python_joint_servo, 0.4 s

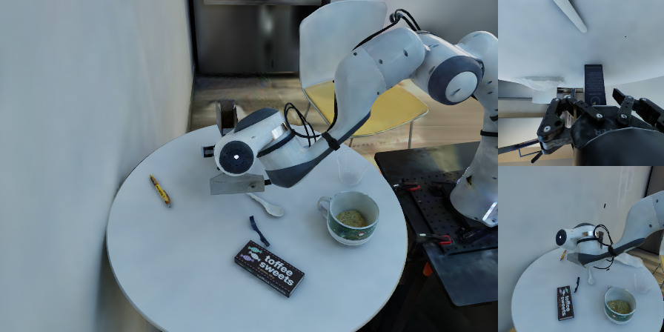R joints -4 44 10 -74 -59 100 118, 717 -161 64, -7 -77 -63, 100 -9 0, 88. Camera 847 787 922, -14 -71 -69, -98 18 1
arm.servo_j([-0.068, 0.772, 0.168, -1.298, -1.025, 1.737, 2.063])
arm.gripper.move(0.088)

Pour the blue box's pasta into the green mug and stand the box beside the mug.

arm.servo_j([-0.081, 0.750, 0.171, -1.341, -1.030, 1.774, 2.064])
